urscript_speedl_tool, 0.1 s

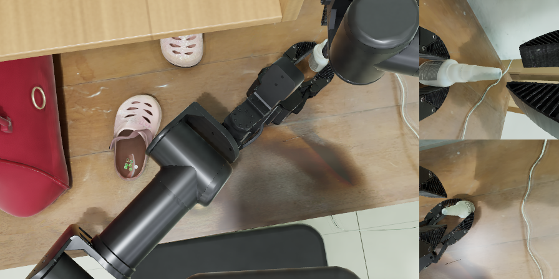R 192 908 316, 0 100 -1, -2 -1 -100, 39. L 194 1035 316, 66 42 62, 69 0 -73, 36. Camera 1069, 0 99 16, 100 0 0

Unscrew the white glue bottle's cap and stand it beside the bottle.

speedl(in_tool([0.000, 0.000, 0.000, 0.00, 0.00, 0.00]), a=5) # right
rq_move(159) # right
speedl(in_tool([-0.012, -0.005, -0.003, 0.00, 0.00, 0.00]), a=5) # left
rq_move(255) # left
